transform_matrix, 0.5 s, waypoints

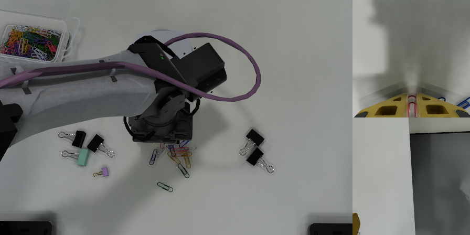R 277 -358 314, 46 -1 -89, 1 -100 1, 94. L 189 32 12, -1 0 -100, -3 -100 0, 7. Camera -3 -3 695, 31 2 -95, 1 -100 -1
right matrix: 0.888 0.005 0.460 0.277 0.009 -1.000 -0.005 -0.358 0.460 0.009 -0.888 0.314; gripper: 0.094
left matrix: 0.999 -0.032 -0.008 0.189 -0.032 -0.999 0.005 0.032 -0.008 -0.005 -1.000 0.012; gripper: 0.007

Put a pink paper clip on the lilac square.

left matrix: 1.000 -0.029 -0.004 0.203 -0.029 -1.000 0.007 0.033 -0.004 -0.007 -1.000 0.035; gripper: 0.003
